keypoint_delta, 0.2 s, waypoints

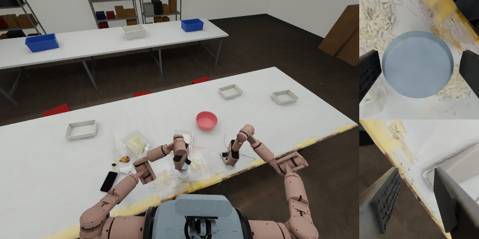R 373 1054 495, 0 100 0, 19 0 98, 33. L 43 1029 448, 12 99 -6, -45 0 -90, 82. Camera 1206, 1 76 65, 100 -2 0

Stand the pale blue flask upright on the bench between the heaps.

R500500500499500496501500505 L500485500499501496503499504
